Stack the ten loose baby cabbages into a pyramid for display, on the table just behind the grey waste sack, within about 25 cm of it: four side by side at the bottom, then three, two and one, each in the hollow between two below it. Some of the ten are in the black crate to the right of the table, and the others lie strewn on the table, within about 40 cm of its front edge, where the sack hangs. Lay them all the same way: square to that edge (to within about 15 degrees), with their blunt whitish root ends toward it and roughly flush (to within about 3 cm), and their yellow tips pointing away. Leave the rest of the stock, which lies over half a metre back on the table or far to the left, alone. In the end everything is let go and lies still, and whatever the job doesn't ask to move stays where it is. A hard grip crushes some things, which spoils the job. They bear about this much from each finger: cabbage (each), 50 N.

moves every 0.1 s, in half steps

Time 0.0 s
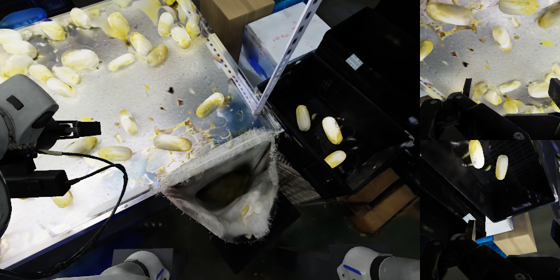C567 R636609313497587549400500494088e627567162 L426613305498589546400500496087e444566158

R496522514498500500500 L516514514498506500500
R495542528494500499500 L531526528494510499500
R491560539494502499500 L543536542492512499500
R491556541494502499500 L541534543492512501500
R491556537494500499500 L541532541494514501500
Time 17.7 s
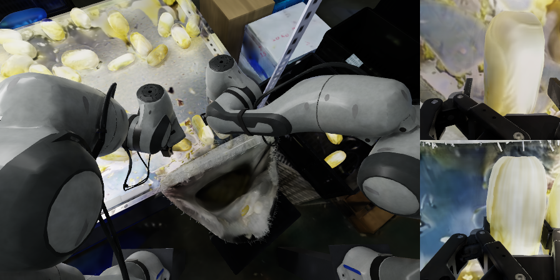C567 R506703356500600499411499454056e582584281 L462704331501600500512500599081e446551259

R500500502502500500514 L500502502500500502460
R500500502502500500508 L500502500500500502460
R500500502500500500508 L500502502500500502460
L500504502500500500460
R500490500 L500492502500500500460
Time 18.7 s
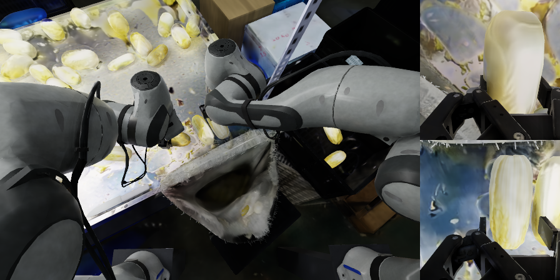C567 R505687357500600500411500455063e584578278 L461688332500600501512499599057e446546249

R502440496 L500436498
R500486496 L500482498
R498516498 L502514500
R498506500 L501504504
R500494500 L500492502
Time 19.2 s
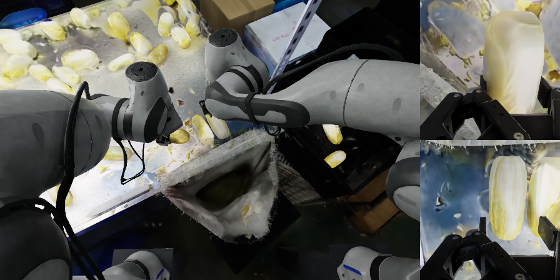C567 R505682356500600500411500455063e585575276 L462683332500600500512500599057e446544243

hold
hold
hold
hold
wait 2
R513502477500514500525 L504500502500484500490
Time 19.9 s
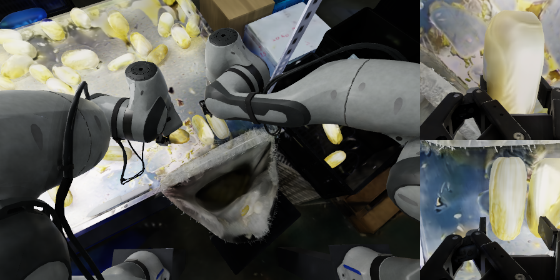C567 R506683356500600499410499456064e586574275 L462683331500600500510500600057e446544243

R527504457500528500525 L507500505500466500490
R539504442502532500522 L509500507500462500490
R541504443502534500512 L511500507500464500490
R543506445500536500500 L509498505500464502490
R545506447500536502500 L509498505500462502490
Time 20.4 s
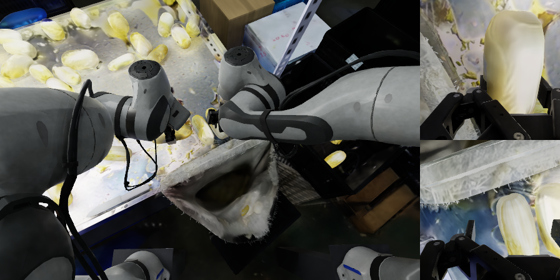C567 R515684342499600499401499487088e591563268 L464683333500600500475500597057e447544244

R550504452500536502500 L507498505498462502490
R554504452500536500500 L505500505498462500490
R556504458500536500500 L507498505500462500490
R555504460502536502500 L509498505500464500490
R562506467502536502500 L509498505500464502490
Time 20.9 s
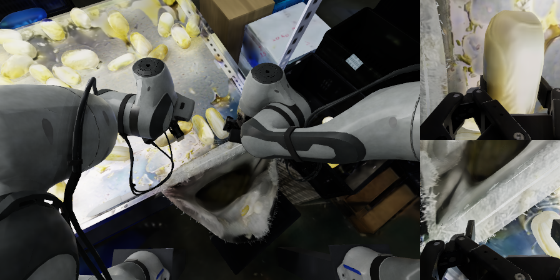C567 R530686331497600498402498521088e597554259 L466683334500600500442500581057e447544245

R564506470500536500500 L507498507500462502490
R565504478500536500500 L507498505500462502490
R565502482500536502500 L507498505500462500490
R568504486502534502500 L505500505500464500490
R568504490502534502500 L507500505498464500490
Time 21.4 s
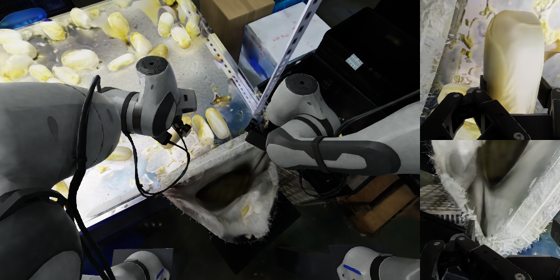C567 R547687326496600499415497552088e604549253 L468683336500600500417500556057e448545246

R567506498502536502500 L509498505498462502490
R568504502500536502500 L509498505500462502490
R567504508500536500500 L507498507500462502490
R565504512500536500500 L505500505500464502490
R562504518502536502500 L507500507500464500490
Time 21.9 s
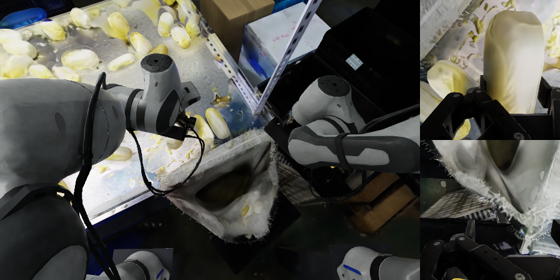C567 R565689328495600501438496578088e609546251 L471683338500600500403500522057e449545247

R564504522502534502500 L507498505500462500490
R564504524500534502500 L507498505500462500490
R562504524500536500500 L507500505500462502490
R561506528502536500500 L507502505500462502490
R561508528502536500500 L505502505500464502490
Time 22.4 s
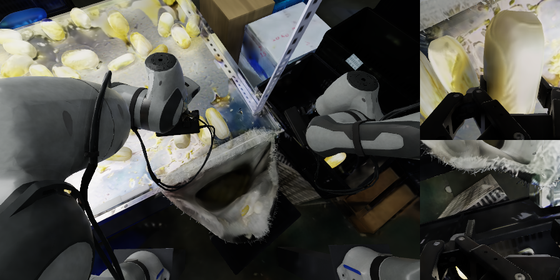C567 R582690334494600503468495595088e613546252 L473683339500600500401500486057e449546248

R561510528502536502500 L503502504500464502490
R559510529500534502500 L505502505500462500490
R557514529500534500500 L505504505500464500490
R557516531502536500500 L507506505500466500490
R557518529502536500500 L507526505500482502490
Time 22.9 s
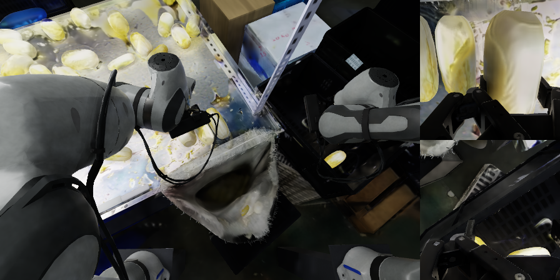C567 R599694342495600506502494600088e614548257 L474684340500600500410500456057e450547250

R559520527502536500500 L509546507
R557520531500536500500 L501558504
R557522531502534500500 L500554504
R555526529502534500500 L498546502
R555530527502536500500 L500548502
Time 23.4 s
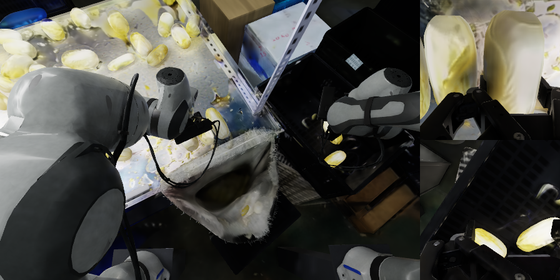C567 R614700349497600508535493593088e615552265 L475698340500600500411500455057e452551259

R551536528502536500500 L500540502
R549538528502534500500 L500528504
R547540526502536500500 L500510502
R547540526502536500500
R549540528502536500500 L498500502500500500514
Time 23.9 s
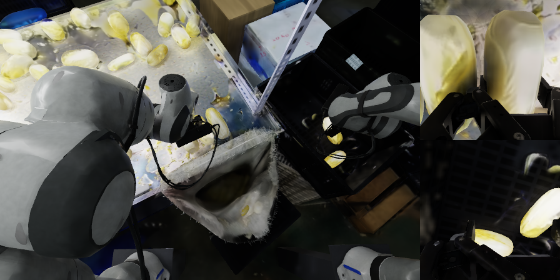C567 R628710355500599510565492576088e615560275 L475703340500600500411500455057e453554263

R549542526500536500500 L498498502500500500508
R549542526500534500500 L498498500500500500508
R547542528502534500500
R549540528502536498500 L500484498
R547542526502536498500 L500466498
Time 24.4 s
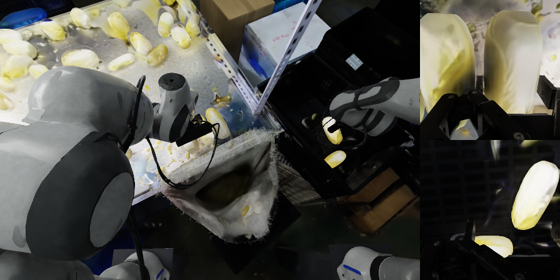C567 R641722361503599511586492550088e616571285 L475701341500600500411500455065e453553262

R543538525502532498500 L498442498
R543536525502530500500 L499432496
R532524518500522500500 L499448496
R532526520500522500500 L473464493498512500523
R536530521502530498500 L447474489498524500523
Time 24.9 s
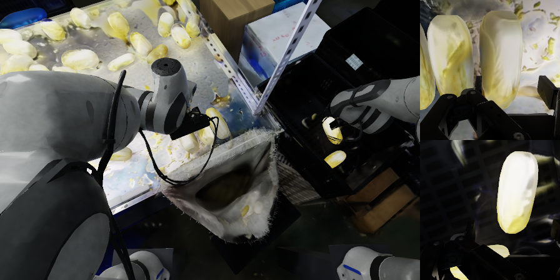C567 R651730365506599510596491526088e616579292 L471688340500600500408499461071e450548253

R530526518500522498500 L453478492500516500521
R511510509500506500500 L457486491500518500512
R498494504 L451498490500526500500
R500494500 L438498492500522500500
L438494492500522498500
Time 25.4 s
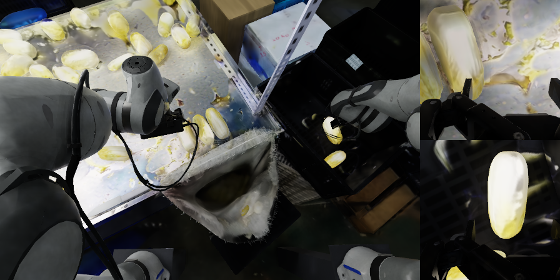C567 R653733367507599510598491520088e617583294 L457685338499600500402499480088e446545248

L445496489500528498500
L443498491500522500500
L441494491500522500500
L443494491500528500500
L441496491500524500500
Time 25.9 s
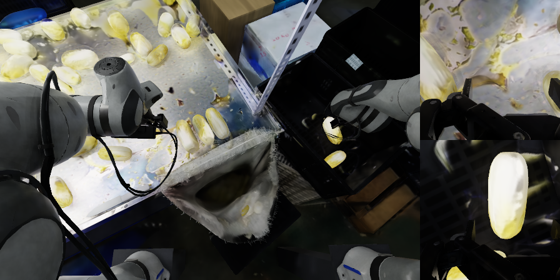C567 R653733367507599510598491520088e617583294 L441684336499600500400499504088e443544245

L441496491500524500500
L443496491500528500500
L443498491500522500500
L441496489500522498500
L443496489500528498500
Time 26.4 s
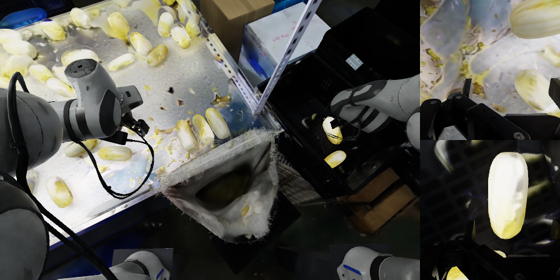C567 R653733367507599510598491520088e617583294 L426683334500600500404500528088e440544244

L443496491500522500500
L443496491498522500500
L442496493498528500500
L440496493500522500500
L442498493500522500500
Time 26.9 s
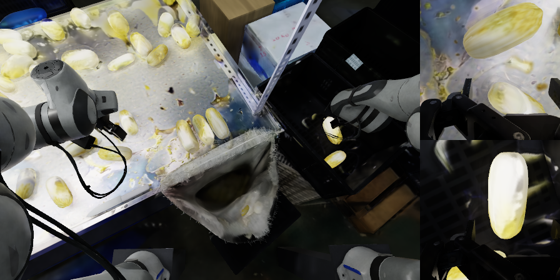C567 R653733367507599510598491520088e617583294 L410682332500600500413500548088e436544243

L444498493500528500500
L440498493500524500500
L440498493498524498500
L442498495498528498500
L442498495500522500500
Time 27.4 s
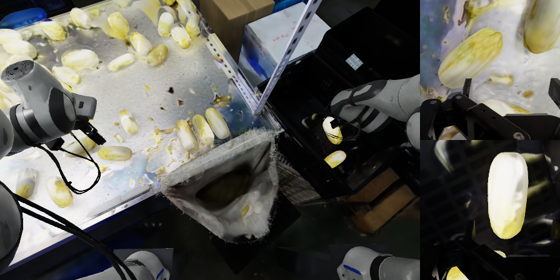C567 R653733367507599510598491520088e617583294 L394681330500600500427500568088e433545245

L443498491500522500500
L448498494500526500500
L442498495500522500500
L468500496500510498500
L480500498500510498500
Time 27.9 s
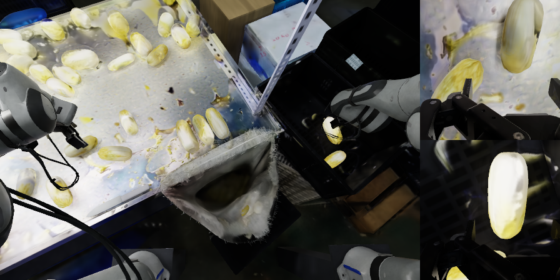C567 R653733367507599510598491520088e617583294 L383681328500600500440500580088e430546246

L478498497500512500500
L468498496500510500500
L476500497498510500500
L484500500498508500500
L486500500500506500500
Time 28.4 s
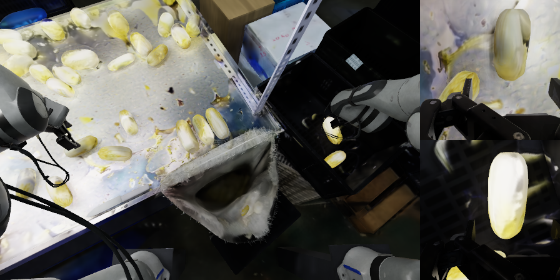C567 R653733367507599510598491520088e617583294 L377680327500600500447500585088e428546247

L484500496500506500500
L484502496500506500500
L484500500500506500500
L490502501
L496500500
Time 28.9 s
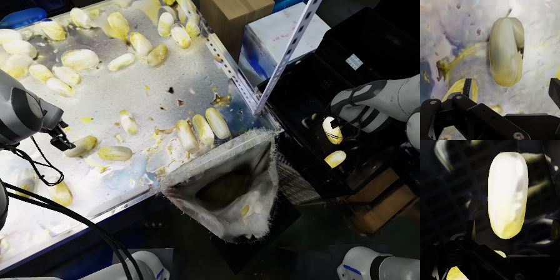C567 R653733367507599510598491520088e617584294 L374680327499600500451500587088e427547247

hold
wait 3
R502522502504500500500 L492522501500498498500
R506542503508500501500 L485542504
R509562507510498501500 L481560508500496500500
R509562511510498501500 L485558508
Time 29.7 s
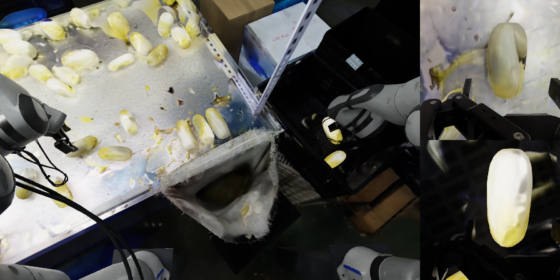C567 R655741367507599515597490520088e621589297 L372689327500600500449501586088e424550253

R504556519510500503500 L493554505500496500500
R502554516508500503500 L494556503
R502552516 L498554504
R502546516 L498548504
R498534514 L498534502
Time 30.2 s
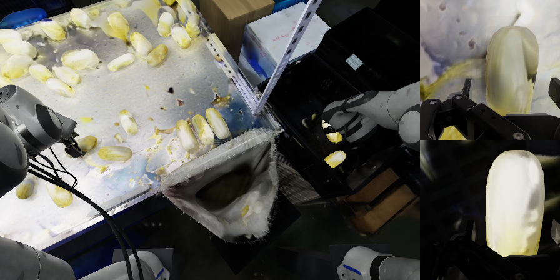C567 R655754370505598518598491520088e627600301 L371702327500600499448501585088e420556261

R499526510 L498526502
R501514506502500500460 L500514504502500500460
R501508506502500500460 L500506502502500500460
R500504504500500500460 L498502500500500500460
R500504504500500500460 L498502500500500500460
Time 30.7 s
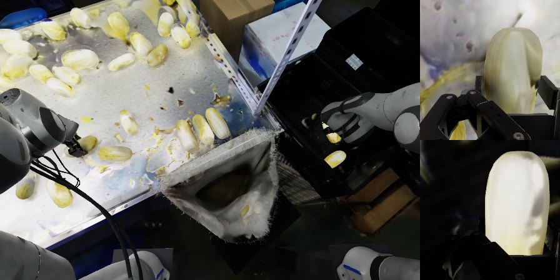C567 R655757370505598518597491520063e628603302 L371705328500600500448500585062e419557263

R500504502500500500460 L500502500500500500460
R500504502500500500460 L498502500500500500460
R498494502500500500460 L498492500500500500460
R498482500500500500460 L498480500500500500460
R497456494 L500454500500500500460
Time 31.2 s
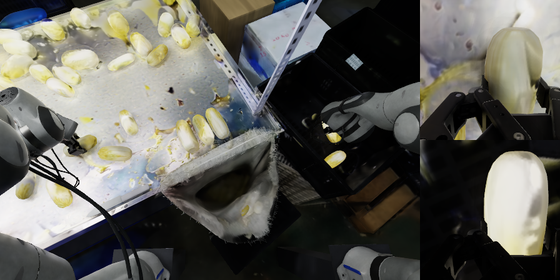C567 R655755370506598518597491521061e627601301 L371702328501600500448500585054e420556261

R497434488 L500434498
R494408481 L500410496
R495398477 L500398496
R496434483 L500436496
R499480492 L500484496
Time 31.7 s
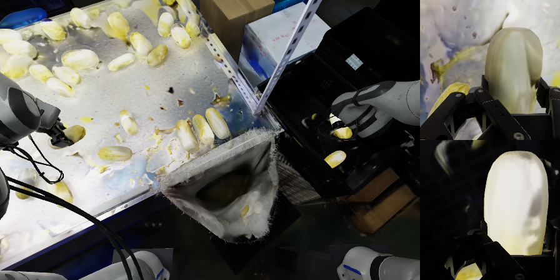C567 R654736367505598518597491521061e624584295 L371683328501600500448500585054e425548250

R504512500 L498516500
R503504504 L498506502
R499494506 L498492500
L500496498
hold
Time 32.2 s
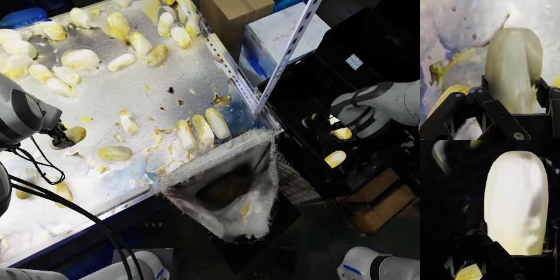C567 R654737367505598518597491520061e624584295 L371684328501600500448500585054e425549251

hold
hold
hold
R483484494502488500490 L522496499500488502490
R465466486500476500490 L548494500500476502490
R455452476500470502490 L570490501500472500490
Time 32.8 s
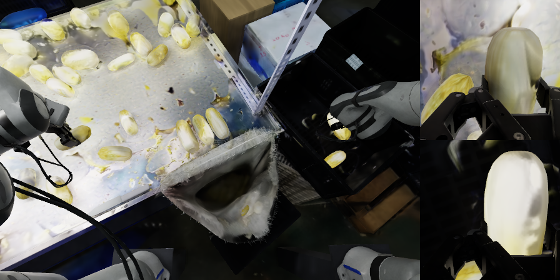C567 R649732365503598519594491532061e624580293 L378683328500600500438500578054e427548249

R457452475500468502490 L569490498500470500490
R457456475500466502490 L563490498500470500490
R459456475498466500490 L567490498500470500490
R453454476498466500490 L569490498502470500490
R453454476498468502490 L567492496500470502490
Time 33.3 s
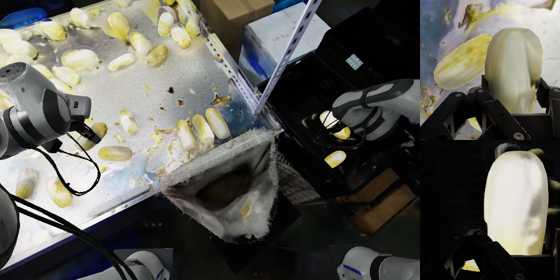C567 R637720360496598519580492560061e624568284 L395681328500600500418500557054e433544244

R455456474500468502490 L567496498500470502490
R459454475500466502490 L566496500500470500490
R455454474498466500490 L567498498500472500490
R455454474498468500490 L569498498500470500490
R455456474498468500490 L569498498500470500490
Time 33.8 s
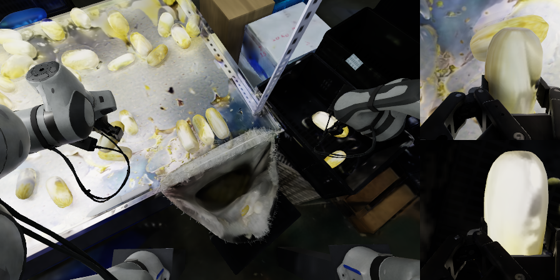C567 R625708355490598516557492582061e623558273 L413680329500600499405500531054e437543240

R457456473498468502490 L567500498502470500490
R457456475498468502490 L565500498502470500490
R457454477498466500490 L567502498500470500490
R455458474498466500490 L568502500500470500490
R453460474498468500490 L568502500500470500490
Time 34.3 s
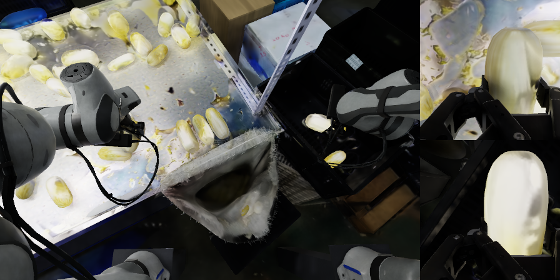C567 R613696349485598511528493596061e621550262 L431681329500600500400500502054e441542238

R451462474498468500490 L567502498500470500490
R449466472498468500490 L567502498500470500490
R447470471498468502490 L567502498500470500490
R447472471498466502490 L569504498500470500490
R445474471498466500490 L567504498500470500490
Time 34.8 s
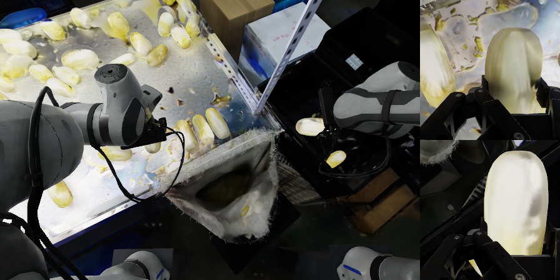C567 R599688342482598505497494600061e620546254 L448682329500600499404499474054e444542238

R443476471498468500490 L568506500500470500490
R443480469498468500490 L560514501500472500490
R445484471498468500490 L554522503500474500490
R443486471498468500490 L530538502500486500490
R441488471498468500490 L512548501
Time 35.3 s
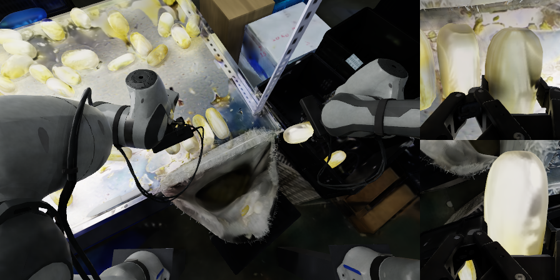C567 R583683335482598499466495594061e618544249 L461688329500600499411499455054e447544244

R441488471498466500490 L498554502
R441490473498466500490 L498554502
R439490472498468500490 L502550500
R441490475498468500490 L500548500
R438492478498468500490 L500536502
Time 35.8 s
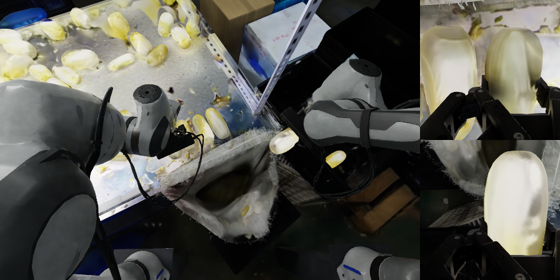C567 R567681328484598493438496579061e615544247 L461701329500600499411499455054e447549255

R438492482498468500490 L500528502
R437494486498468500490 L502512502
R437492490498468498490 L502504500
R436492496498466498490 L500498500502500500514
R434492500498466498490 L498498500500500500508
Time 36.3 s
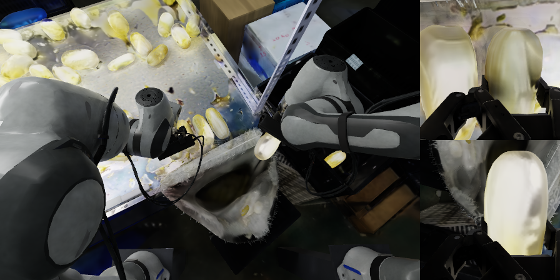C567 R549678325488599488417496555061e610546251 L461704330500600500411500455057e447550257

R435494506498468500490 L498498498500500500508
R436492510498468500490
R438492516498468498490 L500484498
R439492521498468498490 L500470498
R440492527498466498490 L500448498
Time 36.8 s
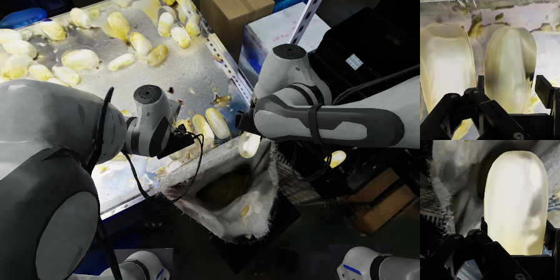C567 R532676329493599485404497527061e604552259 L461699330500600500411499455061e447548254

R442492529496466498490 L500440496
R442492533496468498490 L495438495
R443492535498468498490 L489442495500496500500
R447492538500466498490 L467462492500482500526
R447492538498466498490 L451480490500468500526
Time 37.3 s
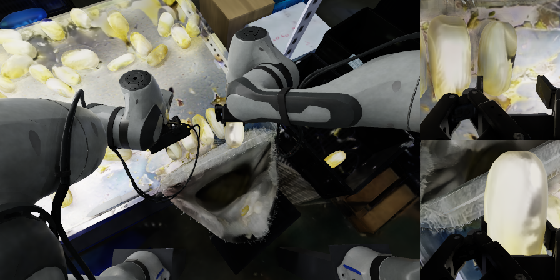C567 R517674338499599484400498495061e596562270 L456685329499600500416499446068e446543241

R445492538498468498490 L439494488500464498524
R445494540498468498490 L441494489500466498515
R445492538498466498490 L441492489500466500507
R445492538499466496490 L439492488500466500500
R447490540499468496490 L439492488500466500500
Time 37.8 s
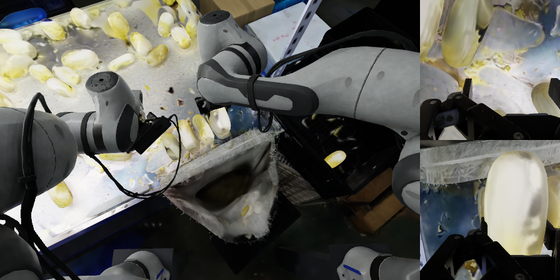C567 R503672348505599484406499465061e586577278 L440684326500600500438500421088e443542237

R445492540498468498490 L439494488500466500500
R469494522498482498490 L441494489500466500500
R493498507 L441492489500466500500
R504498497 L437492488500466500500
R502498496 L439492488498466500500
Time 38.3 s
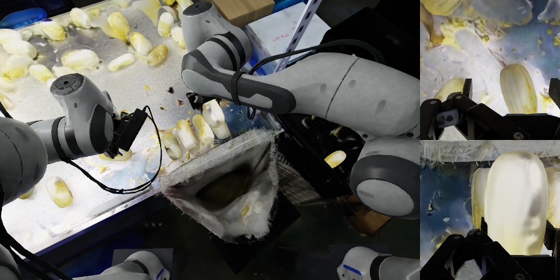C567 R498671352507598484411499455061e579589281 L423682323501600500468500405088e440541234

R500504496 L445494489498468502500
R500502496 L455494492500474502500
L463494493500480500500
L478498495500490500500
L484498498500492500500
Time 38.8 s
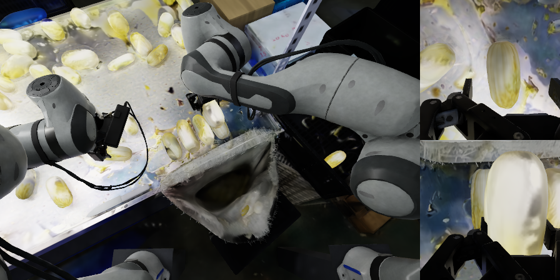C567 R498671352508598484411500455061e579589281 L413681321500600500486500401088e438541233

L484498498500490500500
L478498497500488500500
L482498498500490500500
L486498498500492500500
L486498498500492500500
